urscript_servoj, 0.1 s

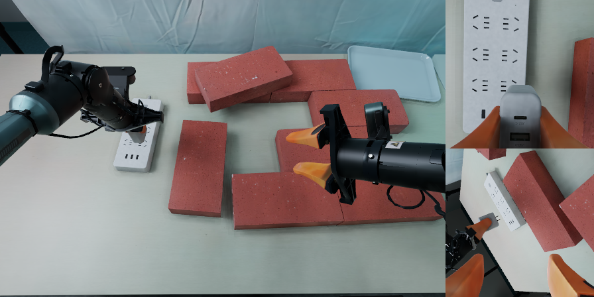R joints 6 68 -45 56 50 27, 266 -126 242, 41 67 -62, -57 -34 -75, 56. L joints -15 105 -76 -2 52 -10, 392 198 125, 25 -6 -97, -6 -100 5, 27. Camera 64 3 647, 46 0 -89, -1 -100 0
servoj([0.1084, 1.1919, -0.7832, 0.9771, 0.8650, 0.4760]) # right
rq_move(112) # right
servoj([-0.2646, 1.8283, -1.3274, -0.0424, 0.9072, -0.1677]) # left
rq_move(185) # left

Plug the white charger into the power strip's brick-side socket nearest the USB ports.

servoj([0.1086, 1.1806, -0.7611, 0.9612, 0.8379, 0.4619]) # right
rq_move(109) # right
servoj([-0.2711, 1.8675, -1.2794, 0.0275, 0.7837, -0.1585]) # left
rq_move(255) # left
